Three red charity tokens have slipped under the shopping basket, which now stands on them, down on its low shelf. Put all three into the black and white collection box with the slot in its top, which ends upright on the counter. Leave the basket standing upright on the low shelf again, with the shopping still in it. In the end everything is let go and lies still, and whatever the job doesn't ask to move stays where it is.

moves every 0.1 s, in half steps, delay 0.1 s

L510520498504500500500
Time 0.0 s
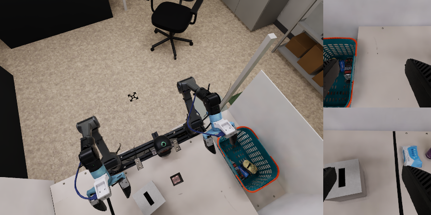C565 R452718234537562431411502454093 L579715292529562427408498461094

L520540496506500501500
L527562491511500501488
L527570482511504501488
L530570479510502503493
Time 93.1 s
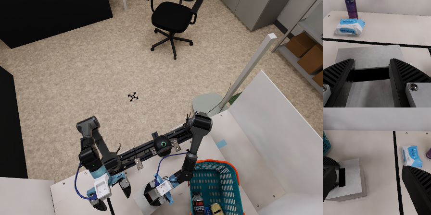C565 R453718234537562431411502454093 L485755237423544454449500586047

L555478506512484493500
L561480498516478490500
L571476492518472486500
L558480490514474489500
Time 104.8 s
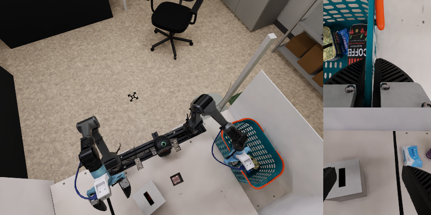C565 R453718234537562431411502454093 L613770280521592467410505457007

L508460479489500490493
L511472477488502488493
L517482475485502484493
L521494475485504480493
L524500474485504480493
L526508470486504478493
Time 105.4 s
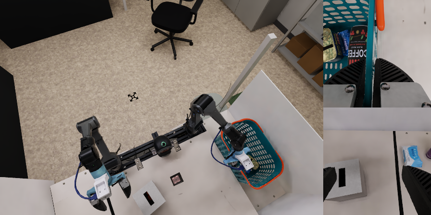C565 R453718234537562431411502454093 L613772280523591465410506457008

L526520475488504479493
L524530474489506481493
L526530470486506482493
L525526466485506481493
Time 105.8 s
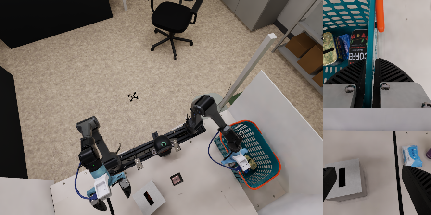C565 R453718234537562431411502454093 L614781279525590464410508457008

L525526466485504481493
L522526468486504482493
L518524471490504484493
L513522473492504485493
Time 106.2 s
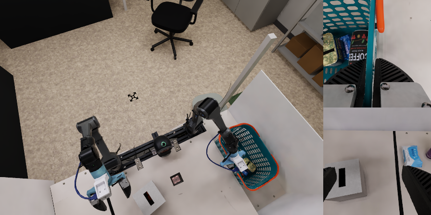C565 R453718234537562431411502454093 L615789277528587460410509457008

L509520476493504488493
L506516478494504490493
L502514481495504491493
L501506485496504494493
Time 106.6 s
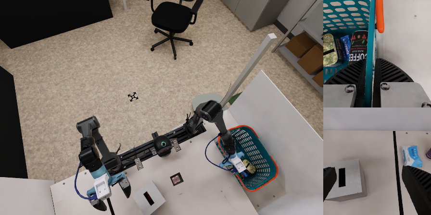C565 R453718234537562431411502454093 L616795276530586458410511458008

L495508491499504497493
L493512497502502501493
L490514497
L488518501503502504493
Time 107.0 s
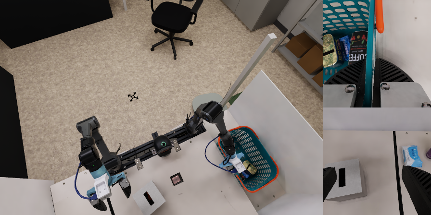C565 R453718234537562431411502454093 L617795275531585457410512458007

L488522503504502506493
L485526504505502507493
L486522506505502507493
L487518505504500506493
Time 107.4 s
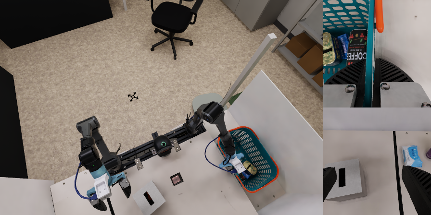C565 R453718234537562431411502454093 L616797274530585457410511458007

L487514505
L487514505
L487514505
L488514503
L488514503
L489512504
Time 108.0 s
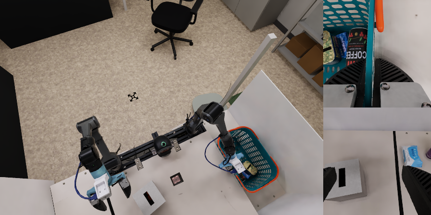C565 R453718234537562431411502454093 L616797275530586458410510458007

L490510502
L491506500
L493504501
L494504499
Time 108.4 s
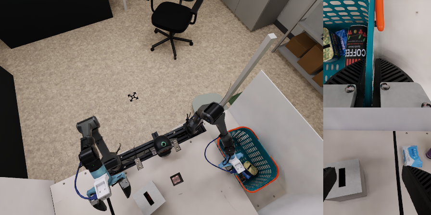C565 R453718234537562431411502454093 L616798275529586458410510458007

L494504499
L496502500
L496502500
L496502500
hold
L497502501500502500540
L497500501500502500540
L502500501501502498532
L514496502500498496512
L514496502
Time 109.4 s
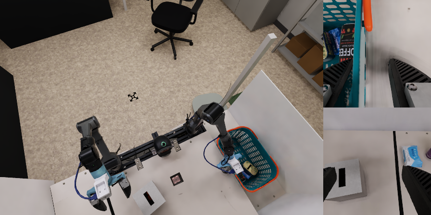C565 R453718234537562431411502454093 L613799275526587458409508460046

L514496502
L514496502
L511496501
L505480509
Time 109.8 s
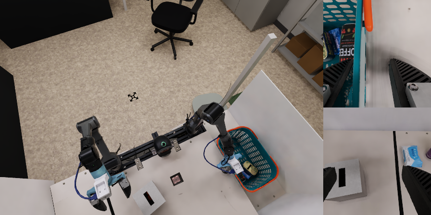C565 R453718234537562431411502454093 L613799275526587458409508460047

L496464518
L483436532
L467416542
L457408553
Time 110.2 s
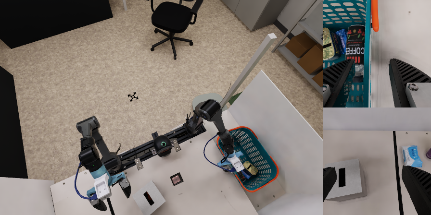C565 R453718234537562431411502454093 L613792277528586458409510459047

L455408556
L461422548
L471434537
L483458521
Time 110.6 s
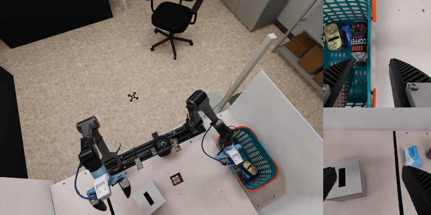C565 R453718234537562431411502454093 L607779285528587459409510460047

L493478510
L498488504
L499490502
L498490499
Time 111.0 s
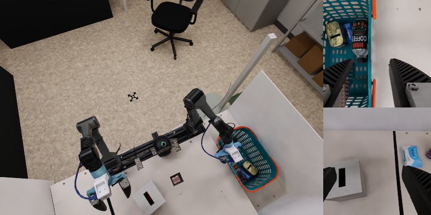C565 R453718234537562431411502454093 L605776287527587459409510459047

L498490499
L500492500
L500494500
hold
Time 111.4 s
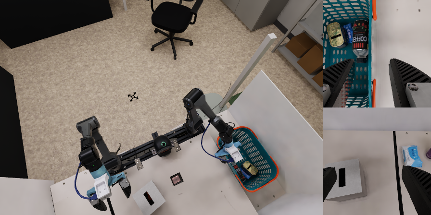C565 R453718234537562431411502454093 L605775287528587459409510459047

hold
hold
hold
hold
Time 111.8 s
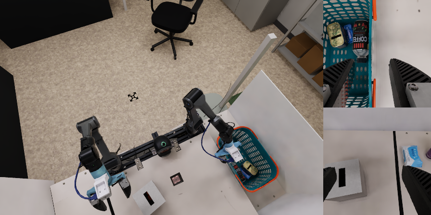C565 R453718234537562431411502454093 L605775287528587459409510459047

hold
hold
hold
hold
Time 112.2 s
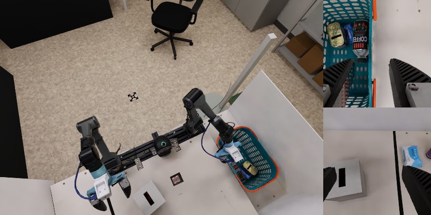C565 R453718234537562431411502454093 L605775287528587459409510459047

hold
hold
hold
hold
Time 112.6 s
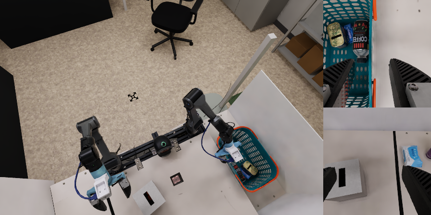C565 R453718234537562431411502454093 L605775287528587459409510459047

done
